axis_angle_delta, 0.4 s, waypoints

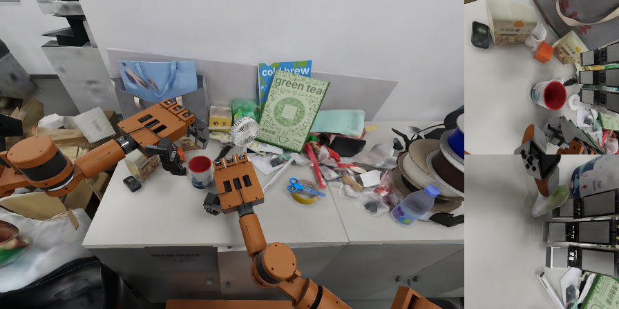R 503 26 25, 2 3 -100, -81 59 0, 11, tips -134 -61 123, -119 -80 114, -86 -99 113, -67 -125 102. L 533 146 171, -11 3 -99, 99 11 -10, 92, tips -133 47 138, -184 152 124, -159 181 123, -132 205 111. Base. Head 0 46. Camera 85 1 664, 69 0 -72, 1 -100 1

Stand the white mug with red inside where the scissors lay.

right position: 0.3 -0.3 3.5; rotation: -0.68 -0.59 -0.44 0.8; gripper: 1.0; thumb: 0.0 0.0 0.0; index: 0.2 0.1 0.1; middle: -0.1 -0.1 0.0; ring: -0.1 -0.1 0.0
left position: 0.0 0.0 0.0; rotation: -0.81 0.46 0.36 0.1; gripper: 9.2; thumb: 0.0 0.0 0.0; index: 0.0 0.0 0.0; middle: 0.0 0.0 0.0; ring: -0.1 0.1 0.0
base: 0.0 0.0 0.0
head: 0.0 -0.1
